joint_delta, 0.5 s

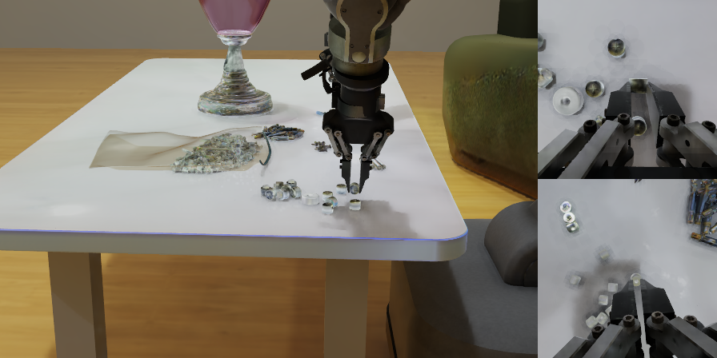R joints -69 46 -5 101 -15 -28 -46, 252 -148 33, 7 37 -93, 99 -17 0, 7. L joints 53 -28 26 -94 5 7 40, 239 267 21, 0 -35 -94, -100 3 -1, 14. Camera 286 1347 365, 6 -95 -30, -100 -7 0

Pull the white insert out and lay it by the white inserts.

R498522507469480518494515 L513484482515514497512515
